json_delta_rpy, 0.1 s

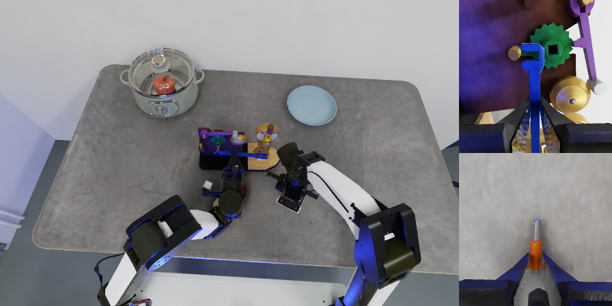R 344 -168 14, 1 -1 -100, 44 90 -1, 11. L 420 18 114, 100 1 1, -1 -13 99, 10. Camera 67 23 820, 46 1 -89, 5 -100 1

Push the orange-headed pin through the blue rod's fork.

{"right": {"position": {"x": -0.2, "y": -0.1, "z": 7.6}, "grip": 0.00}, "left": {"grip": 0.00}}
